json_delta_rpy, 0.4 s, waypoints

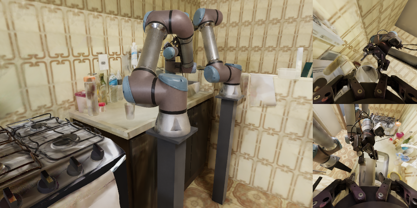R 444 -405 544, -14 42 -90, 94 33 0, 80. L 435 -364 533, 32 -95 4, -68 -20 71, 71. Camera -404 1016 546, 59 -76 -28, -79 -61 0

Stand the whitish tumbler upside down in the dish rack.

{"right": {"position": {"x": 1.3, "y": -1.1, "z": -2.8}, "rotation": {"roll": 16.2, "pitch": 5.5, "yaw": 0.3}, "grip": 0.92}, "left": {"position": {"x": 0.5, "y": -0.7, "z": -7.8}, "rotation": {"roll": -9.4, "pitch": -3.2, "yaw": 0.3}, "grip": 0.36}}
